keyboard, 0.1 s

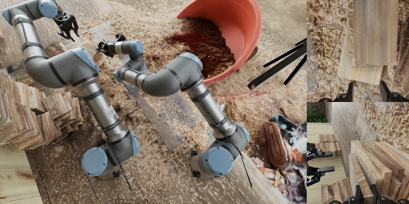R -374 797 743, -89 36 29, 33 93 -14, 20. L -528 763 812, 15 99 -2, -53 6 -85, 44. Camera 949, -2 91 41, 100 2 0

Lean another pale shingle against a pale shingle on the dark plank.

R> a1 r5 x20 L> x1
